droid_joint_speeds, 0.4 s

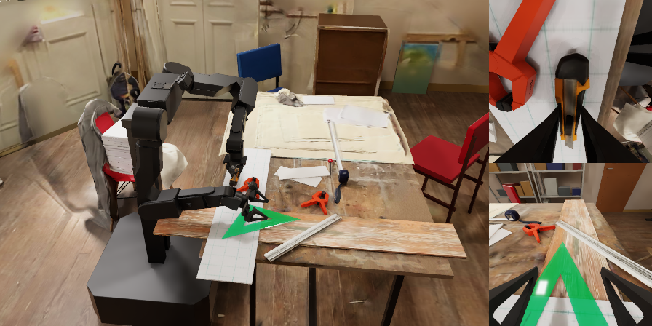R joints 4 4 -1 -106 -6 1 33, 444 -217 88, 94 3 -35, 3 -100 -2, 99. L joints 69 -28 -114 110 59 1 -67, 286 76 36, 0 0 -100, -100 3 0, 31. Camera 502 -1548 1223, -9 82 -56, 99 11 0

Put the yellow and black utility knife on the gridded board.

[0.00, 0.00, 0.00, 0.00, 0.00, 0.00, 0.00, 0.01, 0.00, -0.01, 0.01, 0.00, 0.00, -0.01, 0.00, 0.85]
